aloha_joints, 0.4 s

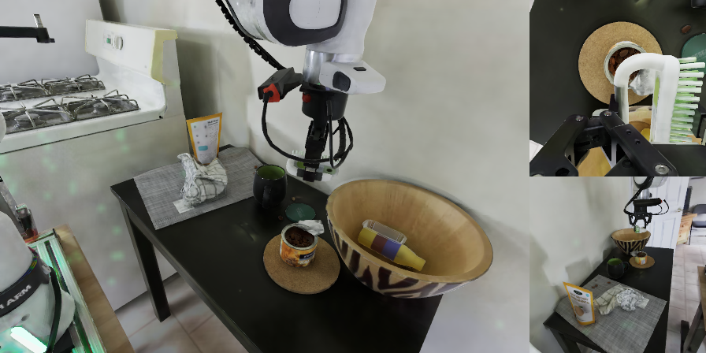R joints -31 1 10 -125 1 126 36, 498 -186 244, -1 4 -100, 86 51 1, 62. Camera 108 -441 503, 61 60 -53, 72 -69 4
[-0.548, 0.023, 0.181, -2.181, 0.026, 2.195, 0.637, 0.69]

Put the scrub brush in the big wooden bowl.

[-0.570, 0.191, 0.129, -2.015, -0.032, 2.215, 0.778, 0.34]
